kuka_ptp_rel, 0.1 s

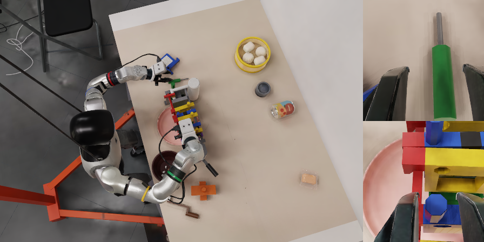R joints -90 -46 60 18 52 30 66, 319 16 178, -7 77 -64, 100 9 1, 22. L joints -1 50 19 -10 -45 43 -8, 328 307 57, 85 -4 -53, -6 -100 -1, 32. Camera 224 -340 1413, 7 29 -95, 97 -24 0

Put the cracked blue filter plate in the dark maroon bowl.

R: PTP_REL {A1 -1.48, A2 0.44, A3 -0.44, A4 0.56, A5 0.50, A6 1.11, A7 0.41}
R: GRIP(24.6)
L: GRIP(32.3)
